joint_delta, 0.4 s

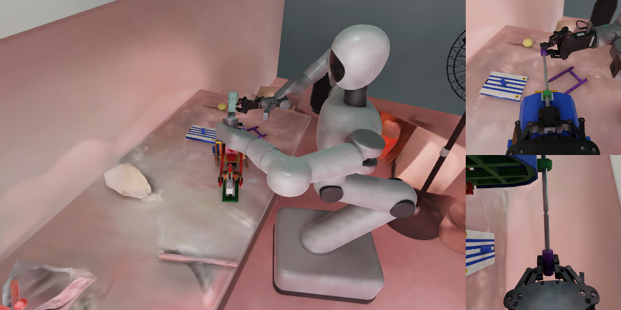R joints 92 91 -131 -115 -11 9 -35, 480 -299 215, 94 33 0, 0 0 100, 15. L joints -93 27 100 -81 -78 17 -35, 472 -114 236, 6 -86 -50, -100 -7 0, 16. Camera 349 975 1016, 8 -74 -66, -99 -11 0

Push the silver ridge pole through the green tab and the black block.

R495476495470512548493485 L500500500500500500500484
